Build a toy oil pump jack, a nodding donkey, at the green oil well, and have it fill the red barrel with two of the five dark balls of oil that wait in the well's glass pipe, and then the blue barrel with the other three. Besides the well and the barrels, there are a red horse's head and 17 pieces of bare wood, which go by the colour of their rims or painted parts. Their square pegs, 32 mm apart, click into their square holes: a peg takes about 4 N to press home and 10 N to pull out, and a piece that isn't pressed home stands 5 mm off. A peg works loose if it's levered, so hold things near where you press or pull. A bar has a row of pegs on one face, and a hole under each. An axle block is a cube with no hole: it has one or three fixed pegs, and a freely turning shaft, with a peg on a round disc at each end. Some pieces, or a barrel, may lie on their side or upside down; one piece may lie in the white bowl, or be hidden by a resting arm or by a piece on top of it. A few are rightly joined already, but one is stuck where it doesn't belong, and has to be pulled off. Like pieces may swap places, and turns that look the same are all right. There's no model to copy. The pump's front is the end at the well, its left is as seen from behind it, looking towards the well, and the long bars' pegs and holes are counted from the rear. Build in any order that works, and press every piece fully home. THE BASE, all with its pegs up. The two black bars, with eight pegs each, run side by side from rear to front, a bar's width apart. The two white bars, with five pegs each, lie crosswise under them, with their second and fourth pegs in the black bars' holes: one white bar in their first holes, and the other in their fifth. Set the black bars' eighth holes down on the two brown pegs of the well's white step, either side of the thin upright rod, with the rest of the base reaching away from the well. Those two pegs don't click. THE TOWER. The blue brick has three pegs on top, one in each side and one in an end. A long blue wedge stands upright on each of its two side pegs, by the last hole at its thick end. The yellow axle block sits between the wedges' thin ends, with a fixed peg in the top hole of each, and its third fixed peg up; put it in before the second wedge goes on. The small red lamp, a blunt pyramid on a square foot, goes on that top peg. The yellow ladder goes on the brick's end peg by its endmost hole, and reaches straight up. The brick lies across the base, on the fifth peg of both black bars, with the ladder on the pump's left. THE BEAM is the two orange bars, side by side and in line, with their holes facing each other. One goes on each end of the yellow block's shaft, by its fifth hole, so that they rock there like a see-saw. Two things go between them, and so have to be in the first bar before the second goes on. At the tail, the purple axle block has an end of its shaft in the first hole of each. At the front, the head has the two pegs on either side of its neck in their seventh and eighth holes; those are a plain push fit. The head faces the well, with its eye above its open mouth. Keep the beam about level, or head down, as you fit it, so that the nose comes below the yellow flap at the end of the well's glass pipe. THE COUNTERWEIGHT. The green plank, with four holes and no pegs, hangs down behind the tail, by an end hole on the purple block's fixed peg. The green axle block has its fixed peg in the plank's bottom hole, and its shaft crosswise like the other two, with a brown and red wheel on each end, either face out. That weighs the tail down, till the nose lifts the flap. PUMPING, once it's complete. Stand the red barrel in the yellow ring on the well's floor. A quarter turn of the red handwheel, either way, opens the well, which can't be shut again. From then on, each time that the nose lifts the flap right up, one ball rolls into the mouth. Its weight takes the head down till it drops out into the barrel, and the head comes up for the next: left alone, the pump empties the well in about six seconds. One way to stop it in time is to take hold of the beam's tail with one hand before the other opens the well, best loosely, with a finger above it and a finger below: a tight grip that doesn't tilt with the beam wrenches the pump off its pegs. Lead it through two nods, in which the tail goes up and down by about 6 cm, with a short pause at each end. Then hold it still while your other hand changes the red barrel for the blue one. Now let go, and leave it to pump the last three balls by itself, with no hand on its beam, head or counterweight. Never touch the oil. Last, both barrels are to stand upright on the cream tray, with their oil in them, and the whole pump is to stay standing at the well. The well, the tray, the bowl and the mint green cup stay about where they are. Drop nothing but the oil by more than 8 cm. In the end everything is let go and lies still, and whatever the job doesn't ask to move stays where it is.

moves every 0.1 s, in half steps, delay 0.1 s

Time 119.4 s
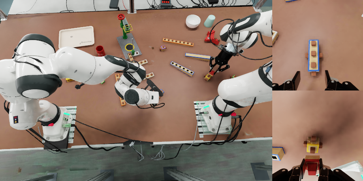C567 R632736384472586458582499443031e635587336 L525738338537587532565500424054e418604314

R496514498502516500490
R494514500502516500490
R492512502502516500490
R492510504500514500490
